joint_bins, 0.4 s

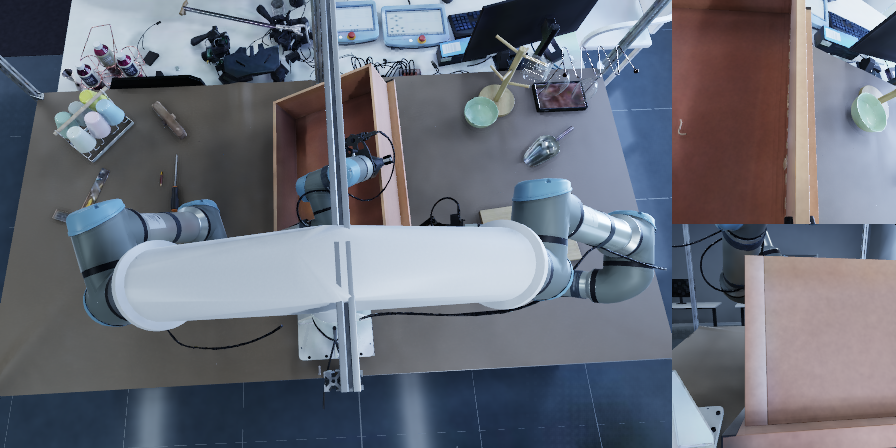R joints 15 -100 99 30 95 9, 233 -267 209, 14 96 -26, 99 -14 0, 0. L joints -23 -152 -95 -100 -85 -86, 450 -181 322, 45 -44 -77, 3 -86 51, 11. Camera -170 -5 1633, 31 -1 -95, -6 -100 0

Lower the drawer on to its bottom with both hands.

128 131 114 140 128 128 0 131 119 142 132 132 131 0
